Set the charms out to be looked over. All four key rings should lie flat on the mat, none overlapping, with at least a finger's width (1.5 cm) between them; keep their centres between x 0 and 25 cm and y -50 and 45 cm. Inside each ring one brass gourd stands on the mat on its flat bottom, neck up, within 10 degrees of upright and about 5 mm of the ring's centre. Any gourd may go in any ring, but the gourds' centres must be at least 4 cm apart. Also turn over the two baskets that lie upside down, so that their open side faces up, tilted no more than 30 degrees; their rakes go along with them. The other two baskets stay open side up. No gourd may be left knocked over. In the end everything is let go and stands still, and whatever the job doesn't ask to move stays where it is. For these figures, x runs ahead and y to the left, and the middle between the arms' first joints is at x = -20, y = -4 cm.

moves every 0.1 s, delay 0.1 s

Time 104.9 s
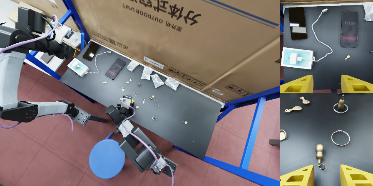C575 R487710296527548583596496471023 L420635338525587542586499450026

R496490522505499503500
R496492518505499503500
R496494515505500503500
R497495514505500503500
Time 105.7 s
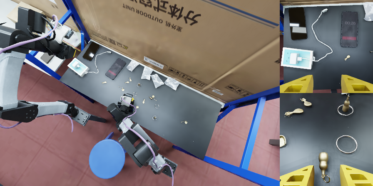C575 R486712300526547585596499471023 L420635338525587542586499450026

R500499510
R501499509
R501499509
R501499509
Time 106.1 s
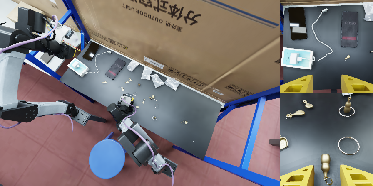C575 R486712300525546585596500471023 L420635338525587542586499450026

R501499508
R501499508
R501499507
R501499507
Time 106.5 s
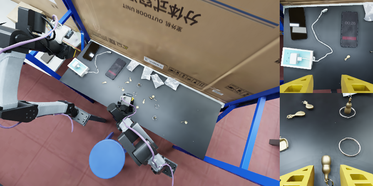C575 R486712301525545585596500471023 L420635338525587542586499450026

R501500505
R501500503
hold
hold
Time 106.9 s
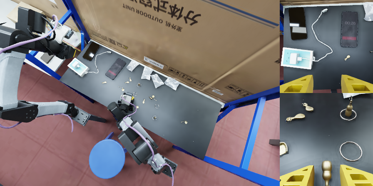C575 R486712302525545586596500471023 L420635338525587542586499450026

hold
R500500500500500500495
R500500500500500500495
R499500500500500500494
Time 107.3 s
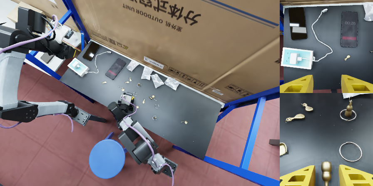C575 R486712303526545585596500471020 L420635338525587542586499450026

R499500499500500500494
R499500499500500500494
R498500499500500500494
R498500499500500500495
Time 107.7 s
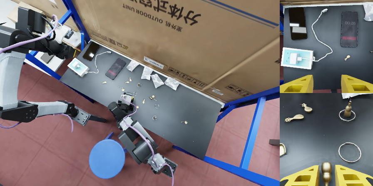C575 R487712303526545585596500471012 L420635338525587542586499450026

R498500499500500500495
R499500499500500500495
R500500500500500500495
R500492500500500500507
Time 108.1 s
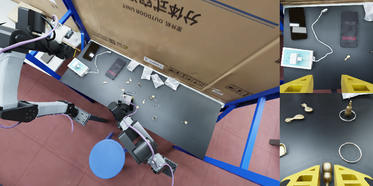C575 R486712303526545585596500471010 L420635338525587542586499450026

R500485500
R504475498496497501500
R508466496492494502500
R513463495488490504500
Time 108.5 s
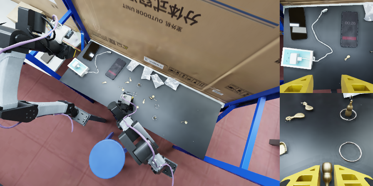C575 R486711302524548584596499473010 L420635338525587542586499450026

R519466494485488504500
R522479489481485503500
R522491485478483501500
R519497482476481500500
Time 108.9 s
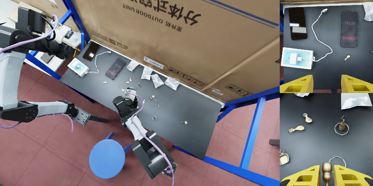C575 R492701303514560579598502481010 L420635338525587542586499450026

R518497481476480500500
R515493483478480500500
R513486487480480501500
R512483488481479501500
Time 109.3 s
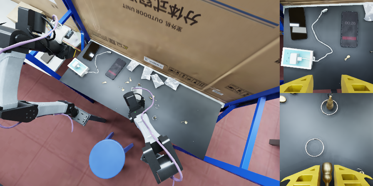C575 R499705298504579561600499496010 L420635338525587542586499450026

R513483487481479500500
R514485485481479499500
R514487484480479498500
R515491482479480496500
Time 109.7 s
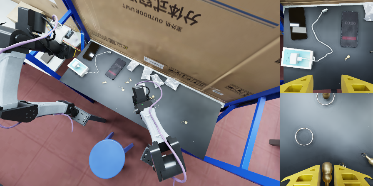C575 R506701297495590543599500514010 L420635338525587542586499450026

R517497480477480495500
R519503476476480494500
R520503475475480493500
R521500475476481492500
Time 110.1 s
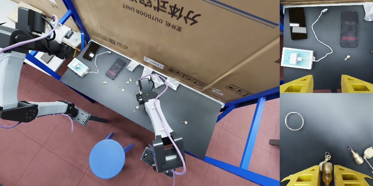C575 R511701295495597522595498530010 L420635338525587542586499450026

R521498476476481492500
R522497475476481491500
R524497474476481490500
R526496473476482488500
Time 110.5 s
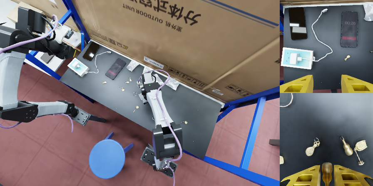C575 R515702294498600505590499544010 L420635338525587542586499450026

R528495472476482487500
R530495473477482485500
R532494473477482484500
R532494474478483483500
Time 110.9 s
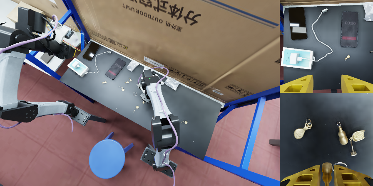C575 R521702291509599487582500558010 L420635338525587542586499450026

R531492475479484483500
R529492477481486484500
R527491478482487485500
R521490481486490489500
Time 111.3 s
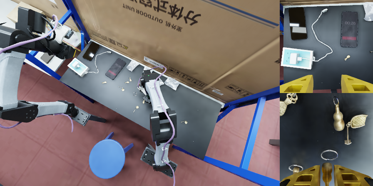C575 R528704288525593474572499569010 L420635338525587542586499450026

R517492482488491491500
R515494484489492492500
R513495485490493492500
R511498485490495493500
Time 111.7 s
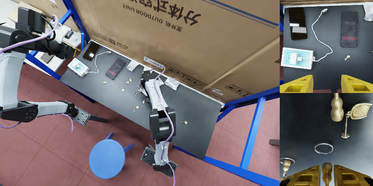C575 R530704287531591472569499573010 L420635338525587542586499450026

R510499485491496495500
R509500486492497496500
R508498486493497496500
R507498486493497496500
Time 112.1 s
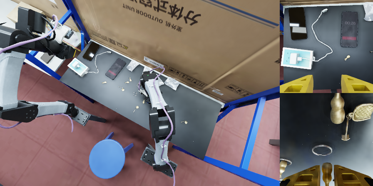C575 R531705286533590471568499574010 L420635338525587542586499450026

R507497486493497496500
R507497486493497496500
R507497486493498496500
R507497486493498496500
R506497487494498497500
R505497488494498498500
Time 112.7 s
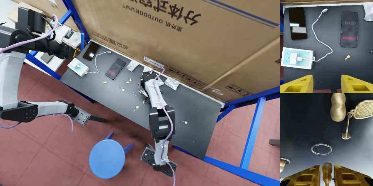C575 R532706285535588469567499574010 L420635338525587542586499450026

R503497492496499499500
R502497496
R500497498
hold
